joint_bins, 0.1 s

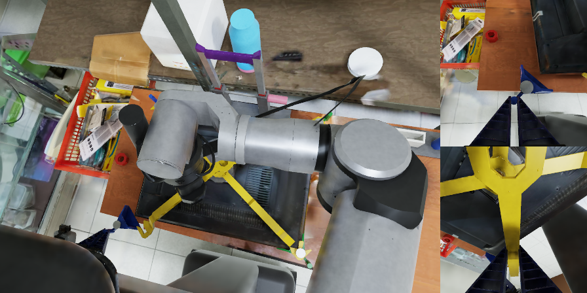R joints -77 -29 69 -106 -82 82 46, 214 49 189, -18 13 -98, -70 -71 3, 18. L joints 35 73 -68 -133 -75 62 -24, 76 276 108, 71 -1 -71, -2 -100 -1, 11. Camera 179 -173 854, 22 23 -95, 18 -96 -20

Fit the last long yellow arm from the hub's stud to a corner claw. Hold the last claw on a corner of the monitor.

127 131 129 129 131 127 132 0 128 128 128 128 128 128 128 0
